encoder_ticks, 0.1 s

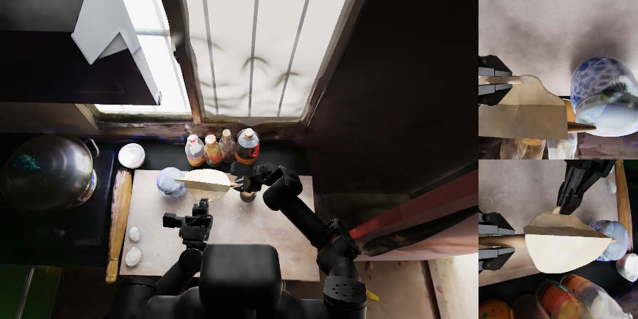R joints -30 -20 46 -98 16 50 67, 444 5 144, 5 57 -82, 100 -9 0, 18. L joints 15 22 -37 -120 95 -38 50, 380 137 107, 70 -5 -71, 71 -3 70, 10. Camera 77 7 1286, 39 0 -92, 2 -100 1
1707,1820,2567,936,2231,2611,2812,18,2213,2293,1624,687,3124,1612,2616,10

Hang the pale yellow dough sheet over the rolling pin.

1707,1820,2567,936,2231,2611,2812,0,2212,2296,1624,685,3124,1612,2614,7
